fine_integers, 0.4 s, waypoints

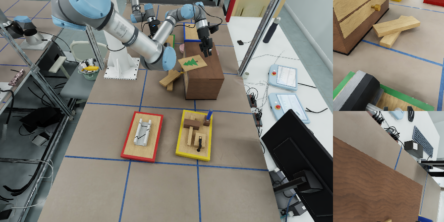R 653 -144 277, 30 -67 -68, 28 -62 73, 50. L 278 213 103, 29 -65 -71, -91 -41 0, 30. Camera 415 -1131 1006, -2 57 -82, 100 5 1
65349,-14363,27743,22794,4863,2181,5008,27782,21281,10306,21539,-14006,8955,2993

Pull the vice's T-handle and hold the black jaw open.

65348,-14367,27736,22796,4860,2183,4990,28083,20918,9952,21548,-14011,8978,2987
